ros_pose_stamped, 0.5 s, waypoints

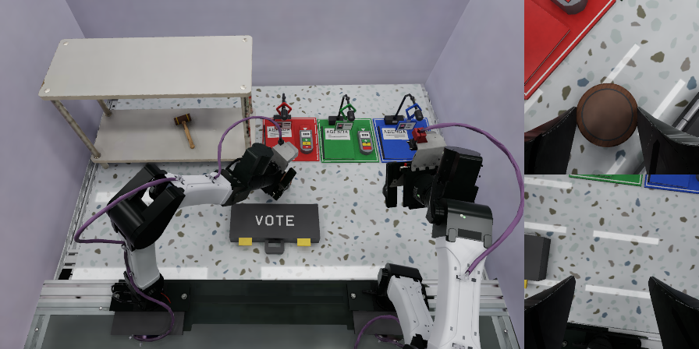R 200 -311 238, 74 10 -66, 13 -99 -1, 75. L 327 -38 54, 52 -62 -59, -76 -65 0, 63. Camera -176 -5 964, 49 2 -87, 0 -100 -2
right_pose: {position: {x: 0.2002, y: -0.3114, z: 0.2381}, orientation: {x: -0.910, y: -0.057, z: -0.410, w: 0.029}}
right_gripper: {position: 0.0748}
left_pose: {position: {x: 0.3274, y: -0.0380, z: 0.0538}, orientation: {x: 0.810, y: -0.373, z: 0.411, w: 0.190}}
left_gripper: {position: 0.0632}

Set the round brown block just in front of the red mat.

right_pose: {position: {x: 0.1983, y: -0.3103, z: 0.2401}, orientation: {x: -0.915, y: -0.061, z: -0.398, w: 0.028}}
right_gripper: {position: 0.0758}
left_pose: {position: {x: 0.3624, y: -0.0616, z: 0.0606}, orientation: {x: 0.792, y: -0.368, z: 0.443, w: 0.202}}
left_gripper: {position: 0.0220}
